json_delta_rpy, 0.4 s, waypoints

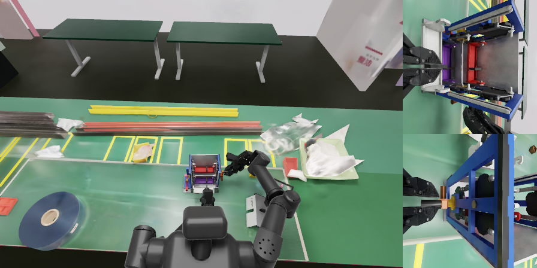R 542 -153 148, -3 50 -86, 100 6 0, 18. L 402 -23 153, 86 5 -52, 6 -100 1, 8. Camera -105 0 1324, 64 2 -77, 4 -100 1

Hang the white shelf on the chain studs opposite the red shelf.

{"right": {"position": {"x": -0.2, "y": 0.2, "z": 0.1}, "grip": 0.09}, "left": {"position": {"x": 3.0, "y": -7.6, "z": 1.8}, "rotation": {"roll": -0.5, "pitch": -1.1, "yaw": 0.0}, "grip": 0.00}}
